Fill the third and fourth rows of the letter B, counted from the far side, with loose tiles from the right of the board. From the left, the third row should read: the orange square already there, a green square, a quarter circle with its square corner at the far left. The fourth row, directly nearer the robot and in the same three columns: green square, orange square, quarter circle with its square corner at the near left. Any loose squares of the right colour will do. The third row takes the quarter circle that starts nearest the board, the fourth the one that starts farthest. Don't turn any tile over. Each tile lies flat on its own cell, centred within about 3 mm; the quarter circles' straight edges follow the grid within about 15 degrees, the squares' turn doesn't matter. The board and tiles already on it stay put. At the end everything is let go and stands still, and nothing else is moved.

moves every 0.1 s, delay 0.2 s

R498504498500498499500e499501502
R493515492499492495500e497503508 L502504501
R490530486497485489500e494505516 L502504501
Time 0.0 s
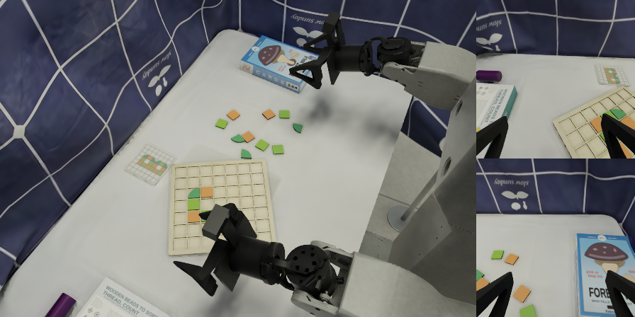C555 R534654426417536543546500589089e672644350 L476655314416536541543499590089e622645252

R492543484496481484500e492507523 L502503501
R495545486495480482500e490508527 L502502500
R501546488494482482500e489507528 L501501500
R504541491493485483500e490506526
R506532494493488486500e491505522
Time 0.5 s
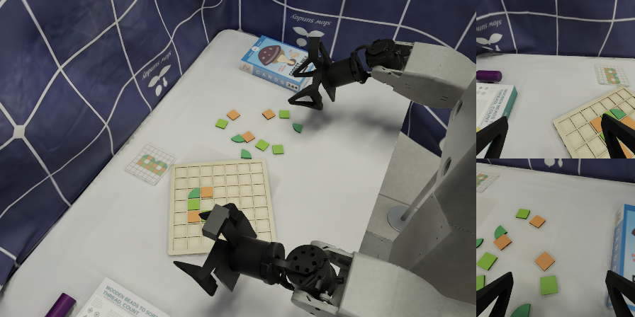C555 R531674416420559511516503599089e670646356 L476655314416536541543499590089e622645252

R504519500496493491500e493503515
R501507504500498496500e497502508
R500502503
hold
hold
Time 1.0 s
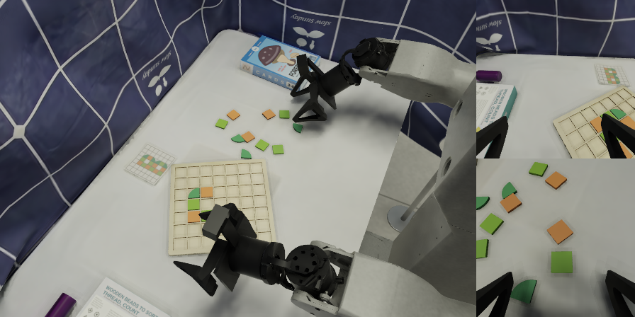C555 R533683414428570498506509599089e667648362 L476655314416536541543499590089e622645252

hold
hold
hold
hold
hold
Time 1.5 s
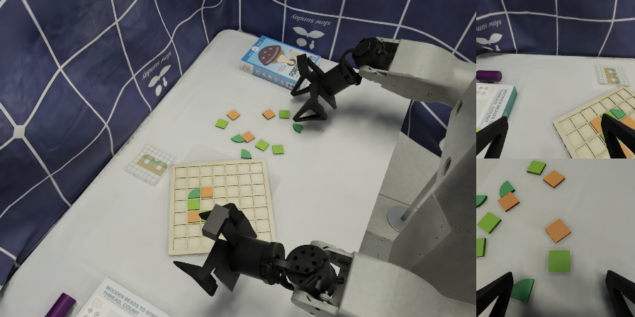C555 R533683414429570498506508599089e667648363 L476655314416536541543499590089e622645252

hold
R495505499500500500460
R491508498500500500460
R489509498499500500463
R490506499500501501483
R492504499
R494504496
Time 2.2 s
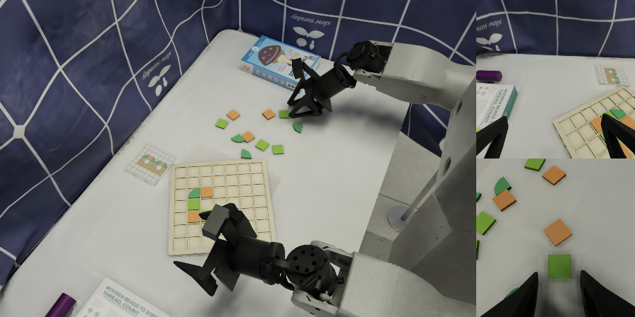C555 R531687415429571499506508599037e665649363 L476655314416536541543499590089e622645252

R494504497
R493504499e490502492
R495503499e491502492
R495501497
R497501499
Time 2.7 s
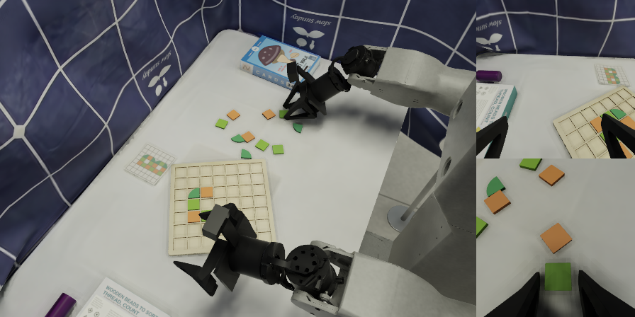C555 R528689414429571499506507600037e662649362 L476655314416536541543499590089e622645252

R498501500
hold
hold
hold
R500500499500500500481
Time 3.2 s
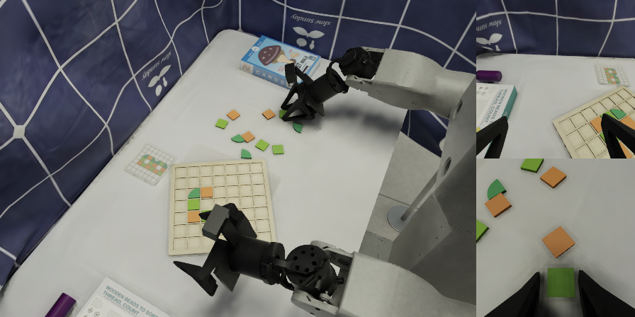C555 R527689414429571499507508599037e661650361 L476655314416536541543499590089e622645252

R500500499500500500481
R500500499499500500490
R500500500499500500494
R500500500500500500494
R500500501500500500494
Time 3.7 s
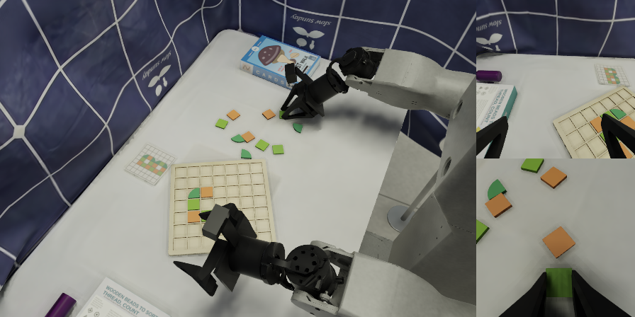C555 R527689413429570499506508599024e661650361 L476655314416536541543499590089e623644251

R500500500500500500504
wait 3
R498495496 L505497488
R496490492 L511493476
R490485482500492500500 L515492468
R485482473500483501500 L516493469
R484484474501479501500 L516493471
R486486484503481501500e493501539 L516492470
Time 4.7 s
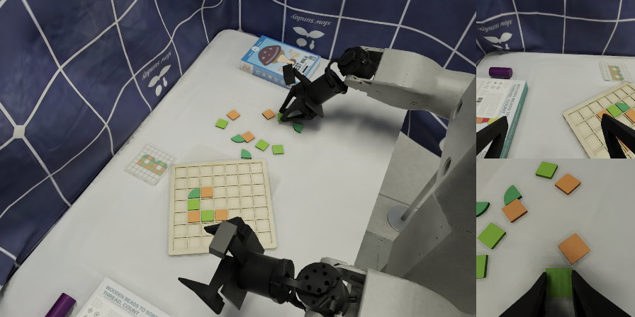C555 R524686404430570488495511599024e660650364 L480653304416536541543499590089e628641246

R485489480502481500500e488501536 L516493470
R483492473501480500500 L516493471
R483493472501480500500 L516493471
R484494480502481501500 L515492470
R484494480502481501500 L510496483
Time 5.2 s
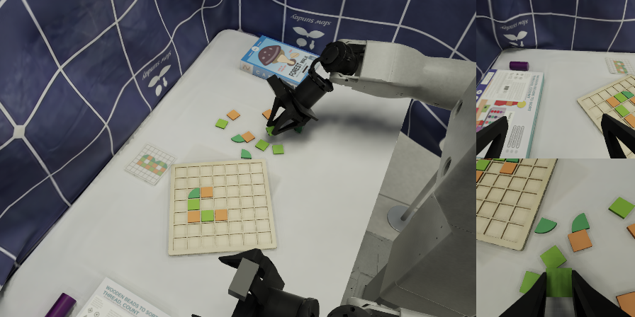C555 R516681390437570465461511592024e655650382 L486648289416536541543499590089e636634238

R484495477502480500500 L505500495
R483495475502480500500 L502500502
R482495478502481501500e466498522 Le502503509
R481495479502481501500e464498518 Le502503510
R482496476501481501500
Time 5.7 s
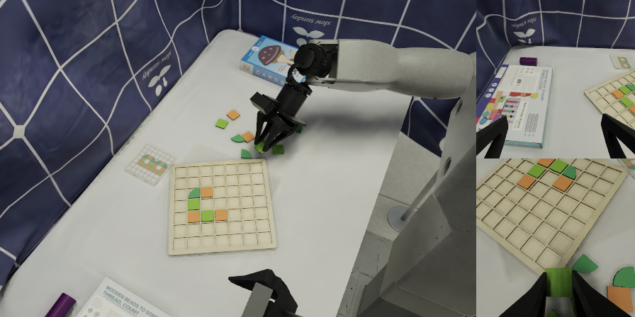C555 R509679377452570447432509573024e642649396 L489648284417537541544499590089e640630235

R481497474501480501500
R481497476501480501500
R480497477501481501500
R480496476501481501500
R479497472500481501500
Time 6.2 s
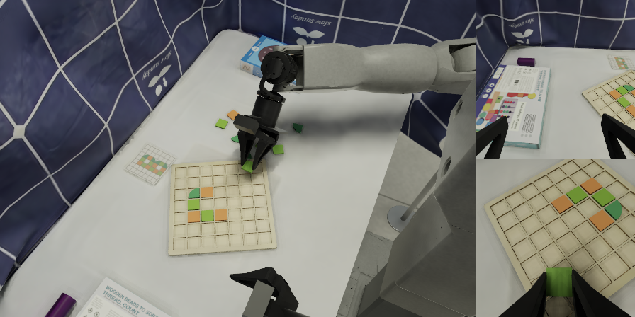C555 R502678364474570434411509545024e624648403 L489648285416537541543498590089e640631237

R479497472500481501500
R479498473500481501500
R481499476501483501500 Le501502506
R485499483501488501500 Le501502506
R488501487500490501500e473490503
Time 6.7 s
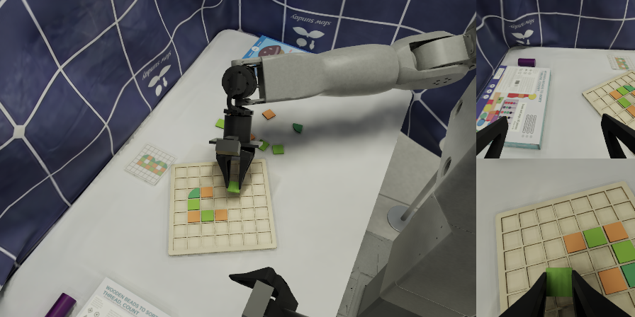C555 R494679350496570428401508513024e604644404 L489647285417537541544499590089e640631237

R491505490500490500500e475489505
R493508493501491499500
R490503497500494500500
R492501494500494501500
R497503495500496500500e490493506
